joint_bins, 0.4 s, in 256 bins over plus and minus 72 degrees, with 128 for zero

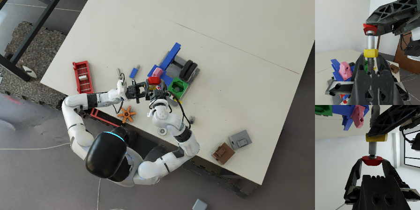R joints -79 -50 25 -14 -47 -44 64, 339 -16 331, 78 52 -35, -46 86 23, 54. L joints -60 56 -74 -10 -80 -35 -5, 330 -7 266, 52 -79 33, -85 -51 11, 29. Camera 27 -169 1398, 21 9 -97, 41 -91 0

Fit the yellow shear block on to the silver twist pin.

133 129 128 123 125 131 128 41 128 128 128 128 128 127 128 0
